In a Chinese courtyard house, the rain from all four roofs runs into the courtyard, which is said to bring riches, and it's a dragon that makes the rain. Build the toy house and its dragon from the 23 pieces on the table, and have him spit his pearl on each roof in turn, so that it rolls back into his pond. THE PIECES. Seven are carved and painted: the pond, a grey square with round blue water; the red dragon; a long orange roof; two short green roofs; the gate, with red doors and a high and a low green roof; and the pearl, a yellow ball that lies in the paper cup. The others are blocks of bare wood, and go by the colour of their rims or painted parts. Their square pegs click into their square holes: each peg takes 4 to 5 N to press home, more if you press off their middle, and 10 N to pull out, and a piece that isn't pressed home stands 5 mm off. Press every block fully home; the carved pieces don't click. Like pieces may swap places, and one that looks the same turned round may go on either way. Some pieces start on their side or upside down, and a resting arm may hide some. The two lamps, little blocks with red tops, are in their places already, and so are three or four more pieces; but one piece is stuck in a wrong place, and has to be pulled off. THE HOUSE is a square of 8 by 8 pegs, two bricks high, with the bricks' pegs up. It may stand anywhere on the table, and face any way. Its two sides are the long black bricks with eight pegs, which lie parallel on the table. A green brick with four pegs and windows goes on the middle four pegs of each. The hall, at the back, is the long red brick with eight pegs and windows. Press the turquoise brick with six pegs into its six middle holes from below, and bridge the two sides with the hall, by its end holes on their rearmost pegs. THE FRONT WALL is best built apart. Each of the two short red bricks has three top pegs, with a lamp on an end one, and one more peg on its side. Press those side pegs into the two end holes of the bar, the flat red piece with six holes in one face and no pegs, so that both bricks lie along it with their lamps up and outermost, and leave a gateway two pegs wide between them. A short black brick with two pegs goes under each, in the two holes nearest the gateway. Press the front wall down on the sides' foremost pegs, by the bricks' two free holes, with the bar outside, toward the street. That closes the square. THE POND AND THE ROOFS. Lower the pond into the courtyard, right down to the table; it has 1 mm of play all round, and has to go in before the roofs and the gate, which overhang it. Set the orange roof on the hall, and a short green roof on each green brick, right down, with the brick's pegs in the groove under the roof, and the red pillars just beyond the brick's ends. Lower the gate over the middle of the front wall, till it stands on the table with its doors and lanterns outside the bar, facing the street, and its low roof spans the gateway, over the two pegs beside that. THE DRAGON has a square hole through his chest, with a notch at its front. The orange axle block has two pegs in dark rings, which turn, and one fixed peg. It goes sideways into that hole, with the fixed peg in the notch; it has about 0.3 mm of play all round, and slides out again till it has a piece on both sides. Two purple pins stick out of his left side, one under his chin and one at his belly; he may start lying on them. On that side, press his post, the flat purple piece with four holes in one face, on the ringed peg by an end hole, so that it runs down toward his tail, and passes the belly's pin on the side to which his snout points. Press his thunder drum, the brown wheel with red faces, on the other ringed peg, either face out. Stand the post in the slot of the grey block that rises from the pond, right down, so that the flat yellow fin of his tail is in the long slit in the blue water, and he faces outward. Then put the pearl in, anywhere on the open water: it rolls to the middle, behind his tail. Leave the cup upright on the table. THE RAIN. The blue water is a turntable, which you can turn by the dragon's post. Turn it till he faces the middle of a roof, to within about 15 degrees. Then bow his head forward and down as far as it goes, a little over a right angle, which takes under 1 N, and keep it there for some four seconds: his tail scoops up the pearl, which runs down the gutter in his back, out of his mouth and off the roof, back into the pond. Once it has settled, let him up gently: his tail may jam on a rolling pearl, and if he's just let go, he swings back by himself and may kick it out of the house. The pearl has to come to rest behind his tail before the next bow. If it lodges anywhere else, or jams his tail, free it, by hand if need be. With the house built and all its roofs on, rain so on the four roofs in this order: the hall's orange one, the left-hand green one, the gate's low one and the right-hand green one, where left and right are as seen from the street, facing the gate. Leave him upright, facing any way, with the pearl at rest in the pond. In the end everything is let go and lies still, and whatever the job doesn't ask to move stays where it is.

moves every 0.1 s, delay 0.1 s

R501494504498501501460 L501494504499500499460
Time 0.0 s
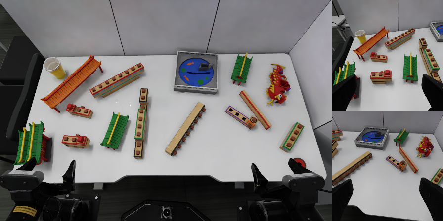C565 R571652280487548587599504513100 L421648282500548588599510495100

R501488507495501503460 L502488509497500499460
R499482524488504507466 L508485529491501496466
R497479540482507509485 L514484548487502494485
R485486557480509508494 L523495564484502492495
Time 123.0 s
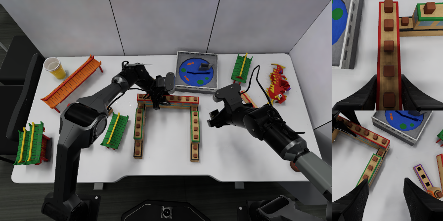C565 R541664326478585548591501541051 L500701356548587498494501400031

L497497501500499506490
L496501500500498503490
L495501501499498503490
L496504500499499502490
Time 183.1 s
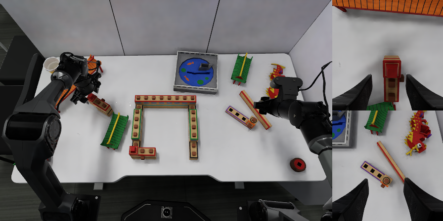C565 R584663332504585553599501490052 L422689354488599506553501585051

L500496502
L500496502
L498503504
L497510506
L496519507
L496526506501500500500
L496526503
L497524501
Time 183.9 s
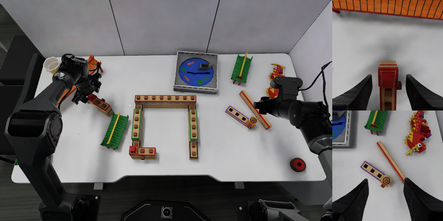C565 R584663332504585553599501490052 L422695356489599507553500585051

L497515500
L498509499
L499505499
L499504498
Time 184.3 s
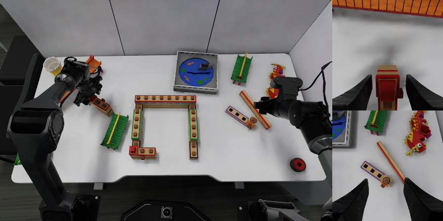C565 R584663332504585553599501490052 L421698356489599508553499585051

L499503498
L499503498
L499503498
L499503498
L499503498
L499503498
L499503499
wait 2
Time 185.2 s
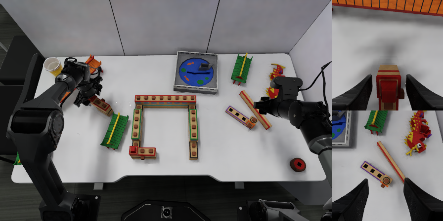C565 R584663332504585553599501490052 L421699356489599507553500585051

hold
hold
L499500500500500501460
L499500500500500501460
L500500500500500500463
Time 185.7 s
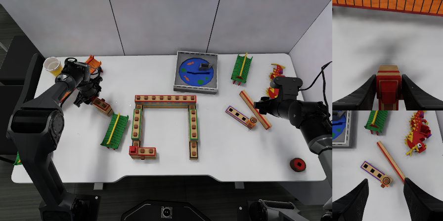C565 R584663332504585553599501490052 L421699356489599507553500585031

L500500500500500500469
L500500500501500500469
L500500500500500500469
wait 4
L500490501501500500490
L500481502502501500490
L510458506506507500490
L519435511511512500490
